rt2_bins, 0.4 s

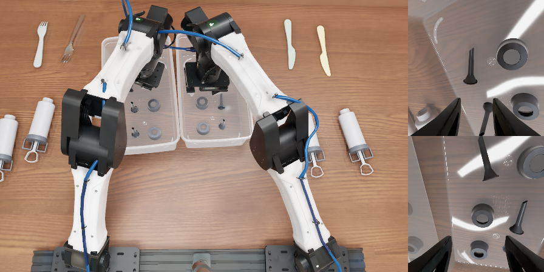R 422 1 72, -6 10 -99, 10 -99 -10, 55. L 451 176 65, 7 29 -96, -23 -93 -30, 33. Camera 22 35 892, 32 -4 -95, -1 -100 4

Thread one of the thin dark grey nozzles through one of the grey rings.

0 127 127 128 128 128 127 108 128 128 128 128 128 128 170
